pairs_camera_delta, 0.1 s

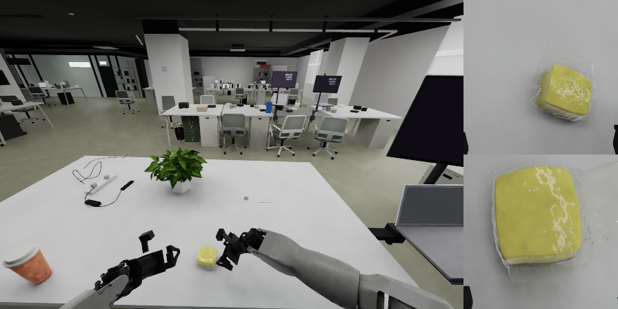R -43 449 744, -66 55 52, 31 -43 85, 89. L -245 388 627, 29 23 93, 90 -40 -18, 90. Base. Camera 821, 1 -89 -45

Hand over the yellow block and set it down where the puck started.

R: position x=-5 y=+2 z=+4 grip=+1 | L: rotation rx=+0.1 ry=-0.1 rz=+0.1 grip=-1 | base forward=+0 left=+0 turn_left=+0.0
